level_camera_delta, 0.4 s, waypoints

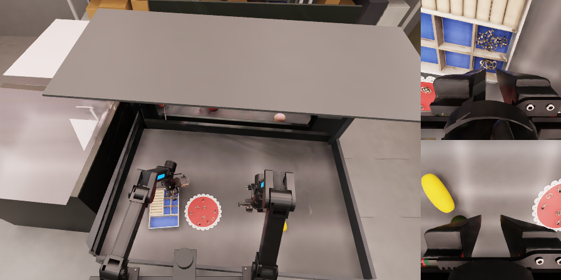R 239 1149 393, 0 100 -2, -100 0 0, 29. L -168 1312 556, 16 99 3, -26 1 96, 19. Camera 1344, 2 82 57, 100 -2 0

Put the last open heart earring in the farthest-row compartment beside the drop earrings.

R500500499500500500501 L521472485500500500511
